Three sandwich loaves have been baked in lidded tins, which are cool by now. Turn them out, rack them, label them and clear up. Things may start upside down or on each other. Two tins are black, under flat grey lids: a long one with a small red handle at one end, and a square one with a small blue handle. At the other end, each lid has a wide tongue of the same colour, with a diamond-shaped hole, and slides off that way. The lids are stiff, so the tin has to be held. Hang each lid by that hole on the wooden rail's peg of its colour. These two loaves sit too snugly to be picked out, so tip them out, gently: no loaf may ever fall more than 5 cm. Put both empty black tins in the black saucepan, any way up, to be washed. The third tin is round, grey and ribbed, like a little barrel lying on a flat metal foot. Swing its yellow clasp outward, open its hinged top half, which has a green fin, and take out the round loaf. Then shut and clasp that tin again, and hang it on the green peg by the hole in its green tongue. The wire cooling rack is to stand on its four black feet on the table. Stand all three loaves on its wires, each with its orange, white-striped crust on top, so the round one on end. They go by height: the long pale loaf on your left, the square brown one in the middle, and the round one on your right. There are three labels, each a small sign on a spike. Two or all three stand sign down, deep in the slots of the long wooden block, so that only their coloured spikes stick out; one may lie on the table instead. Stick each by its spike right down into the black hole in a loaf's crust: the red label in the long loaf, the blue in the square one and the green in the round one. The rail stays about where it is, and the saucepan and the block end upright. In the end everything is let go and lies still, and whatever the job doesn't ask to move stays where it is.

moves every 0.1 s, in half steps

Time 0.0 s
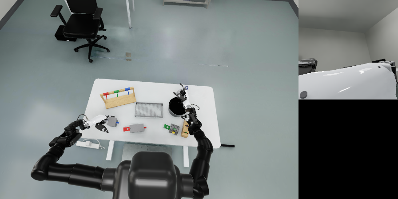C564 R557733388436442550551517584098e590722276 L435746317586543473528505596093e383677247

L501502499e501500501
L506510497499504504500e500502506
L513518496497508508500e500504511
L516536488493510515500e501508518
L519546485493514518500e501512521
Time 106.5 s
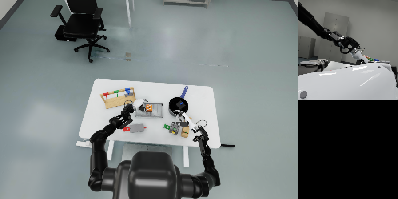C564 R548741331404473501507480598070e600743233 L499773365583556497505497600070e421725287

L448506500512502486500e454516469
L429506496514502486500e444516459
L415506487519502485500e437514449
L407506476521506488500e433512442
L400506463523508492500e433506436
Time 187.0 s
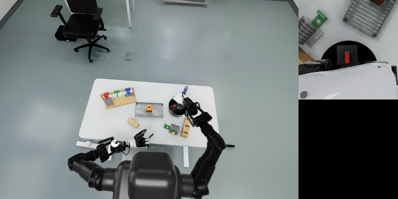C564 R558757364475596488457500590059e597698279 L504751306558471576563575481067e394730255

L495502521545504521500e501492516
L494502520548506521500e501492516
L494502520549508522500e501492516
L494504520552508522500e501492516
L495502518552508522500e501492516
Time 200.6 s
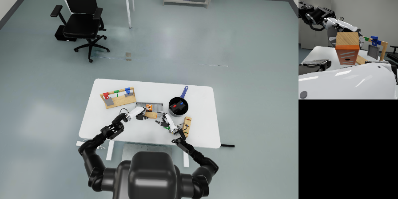C564 R520760337403489524525486596060e598740248 L503760341593530480525486596041e407730273

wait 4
R486498503
R476496504499500496500
R479496504
R482494504
R483498502
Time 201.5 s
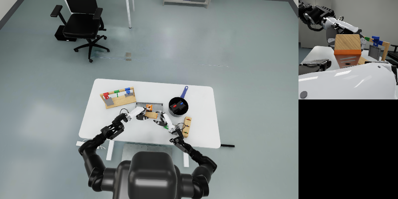C564 R515759338403490524525486596060e596741250 L503759341594529480525486596041e407730273

R483498502499500499500e486512500
R486498503e486512497
R486496503
R486498503
R490498504
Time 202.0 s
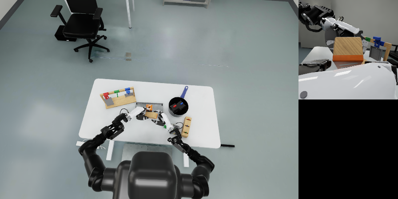C564 R512758339403491524525486596060e593743251 L503759341594529480525486596041e407730273

R494502503499500499460
R499504501499500499460
R500502500500500500463e494506494
R500502500500500500463e494506494
R499502499500502500463
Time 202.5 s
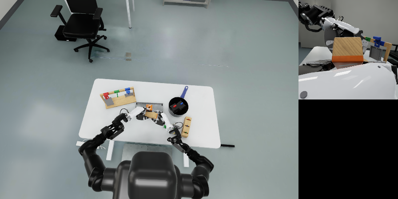C564 R511759339403491524525486596042e593744251 L503759341594529480524486596041e407730273

hold
hold
hold
hold
L500500500500500500529
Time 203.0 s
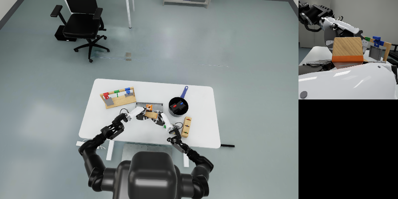C564 R511759339403491525526486596042e592744250 L503759341594529480524486596041e407730273

L500500500500500500529
L500500500500500500519
L500500500500500500505
hold
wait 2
L493498501
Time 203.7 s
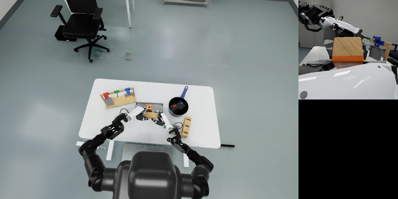C564 R511759339403491525526486596042e592744250 L503759341594529480524486596060e407730273

L486496503
L482496504
L483496502
L483498502
L486498503
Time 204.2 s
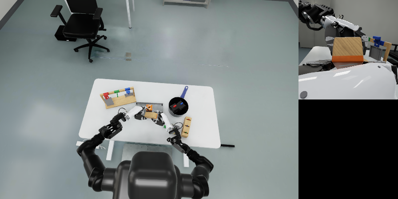C564 R511759339403491525526486596042e592744250 L499758342594529480525486596060e405729273

L487500501
L489500503
L489500503
L489498503
L486500503
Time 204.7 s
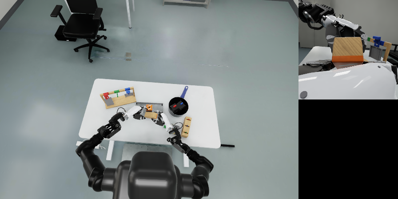C564 R511759339403491525526486596042e592744250 L497757342594529480525486596060e404728272

L487500501
L489500503
L489498503
L489500503
L487500504
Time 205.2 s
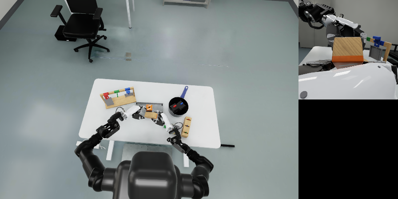C564 R511759339403491525526486596042e592744250 L495757343594529480525486596060e403727272

L486500503
L486500503
L490502501
L496502501
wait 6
L496496496490498487500
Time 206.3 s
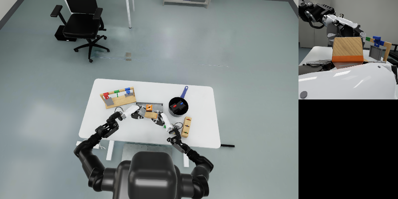C564 R511759339403491524525486596042e592744250 L494757343594529480525486596060e402727271

L496492490482494476500
L497502486479492473500
L506504483479492473500
L509504483479492473500
L509500483478492471500
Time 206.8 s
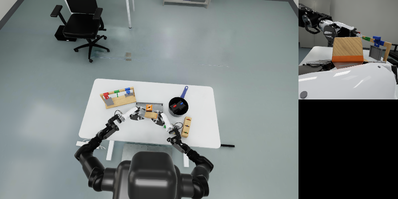C564 R511759339403491524525486596042e592744250 L494754340599500485515500599060e402732266

L505502485478492471500
L503502486481490471500
L502504487479490470500
L503502483479492470500
L502504484481494471500
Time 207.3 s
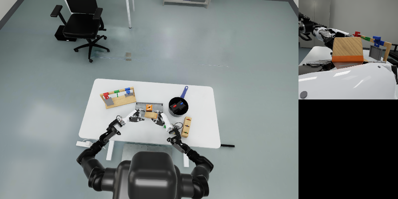C564 R511759339403491524525486596042e592744250 L494754338596474494510513599060e404737260

L502504484484496471500
L500506489489496480500
L502506490490496484500
L500502492489498483500
L502504490488498481500
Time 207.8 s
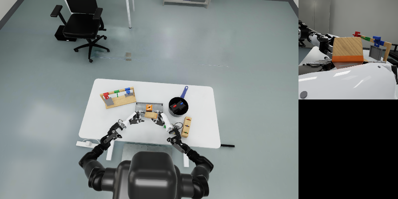C564 R511759339403491524525486596042e592744250 L494754335589454502510523597060e406742255

L500502492492498486500
L502504490493498487500
L499502493490496484500
L499504490489496483500
L500504492490498484500
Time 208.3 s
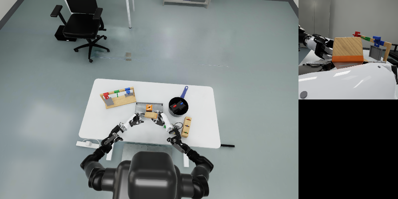C564 R511759339403491524525486596042e592744250 L493755333582443508511529595060e408744252

L499504493489498486500
L497502491490498484500
L496502490490498484500
L496504493490496484500
L499502496495498491500
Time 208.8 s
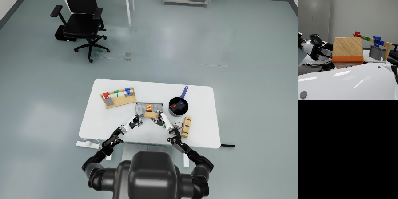C564 R511759339403491524525486596042e593744250 L492755332574434515513535593061e410746249

L503502497
hold
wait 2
R514498495487500507490
R527498488476502515490
R527490485474504519490
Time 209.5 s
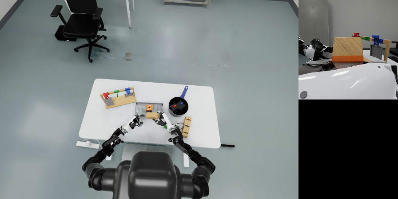C564 R514758337404487527527500596042e595743249 L492755331573434515514536592061e411746249

R519486482473500521490
R503472483478498524490
R495462486481498526490
R480458491481496529490
R476456498484494529490
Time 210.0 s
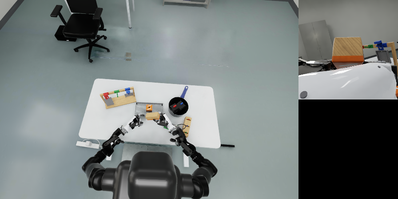C564 R514752334408472529523524594042e596743246 L492755331573434515514536592061e411746249

R475462494485494531490
R478470488487494529490
R486486491493496518490
R496496499498500507490
hold
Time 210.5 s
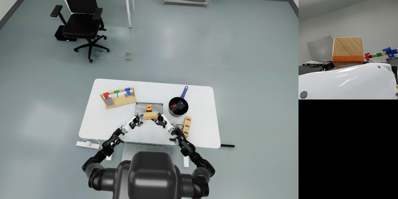C564 R510746333414458528513535593042e594745246 L492755331573434515514536592061e411746249

hold
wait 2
L508490503
L518482505501502501500
L523474506
L521474507501502501500
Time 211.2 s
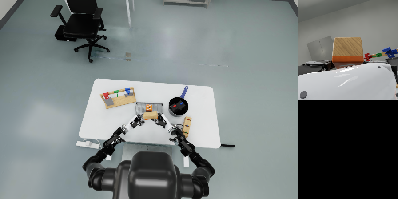C564 R510746333414457529513535593042e593745245 L495753332574435514514536592061e411746250

L520478506
L515482505
L508490503501500499460
L503496500501500499460
L500498500500500500462
